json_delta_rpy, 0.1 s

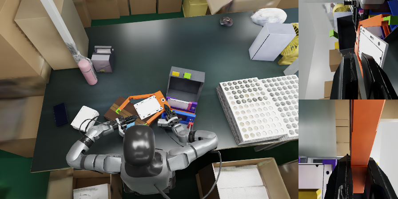R 331 -122 168, 93 38 0, 0 0 100, 14. L 245 45 224, 37 -92 -16, -7 14 -99, 10. Camera -131 -30 1120, 47 0 -88, -5 -100 -2

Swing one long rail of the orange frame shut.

{"right": {"grip": 0.00}, "left": {"position": {"x": -7.1, "y": -10.5, "z": -0.6}, "rotation": {"roll": 1.6, "pitch": 1.2, "yaw": -1.4}, "grip": 0.10}}
